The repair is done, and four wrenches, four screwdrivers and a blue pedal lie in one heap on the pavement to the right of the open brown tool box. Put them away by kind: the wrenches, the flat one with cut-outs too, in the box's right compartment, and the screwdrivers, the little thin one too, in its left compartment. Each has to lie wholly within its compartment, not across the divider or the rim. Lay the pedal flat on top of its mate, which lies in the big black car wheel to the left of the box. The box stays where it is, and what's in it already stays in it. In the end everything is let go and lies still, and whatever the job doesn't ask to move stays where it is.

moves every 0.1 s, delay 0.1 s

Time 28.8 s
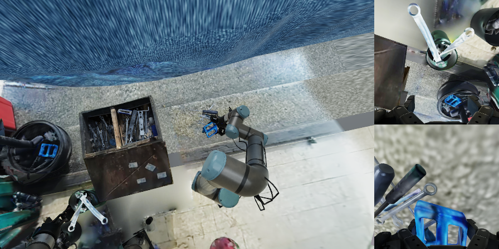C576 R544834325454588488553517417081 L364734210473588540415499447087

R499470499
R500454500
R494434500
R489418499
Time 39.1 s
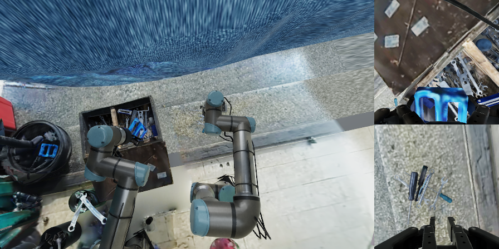C576 R530790330496600500499500400024 L434743295511598519413500549082

R529574494498530490500 L387498471500490500490
R524561495498522492500 L387498471500490500490
R517544496499515495500 L387498470500490500490
R513532497499510496500 L388498470500490500490
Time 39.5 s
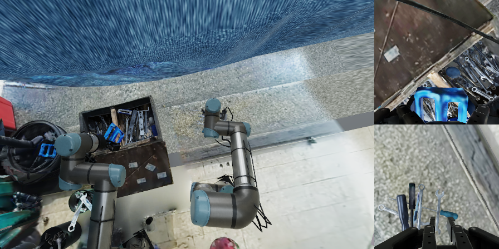C576 R537808329504600499473500404024 L406743288510598520409500542082

R508520498499506498500 L388498470501490500490
R505512498499503499500 L388498470501490500490
R504507499 L387501471501490500490
R503504499 L387505473500490500490
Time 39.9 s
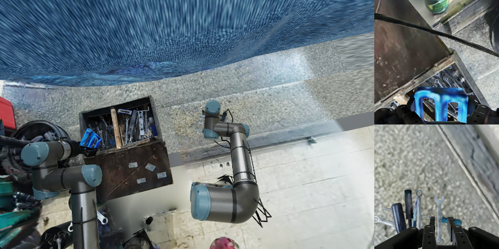C576 R539814329506600498467500406024 L379743281508598521406500534082

R502503499 L387512475500490500490
R501502499 L388518477500490500490
R501502499 L389527480500490500490
L391535484500491500490
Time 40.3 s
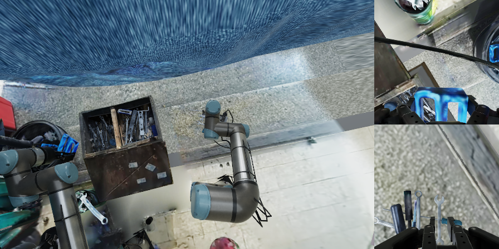C576 R540815328506600498466500406024 L349746274506598521403500525082

L395545488500491500490
L398552491500492500490
L402561495500492500490
L405566497501493500490
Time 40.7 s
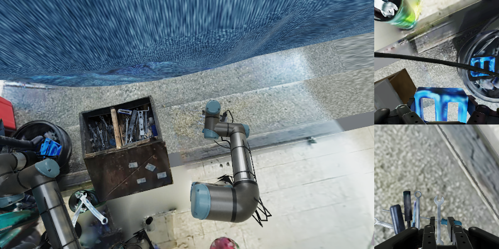C576 R540815328506600497466500406024 L327755272504598521402500519082

L413566499501493500490
L420564500501494500490
L435554501500496500490
L448544501500497500490
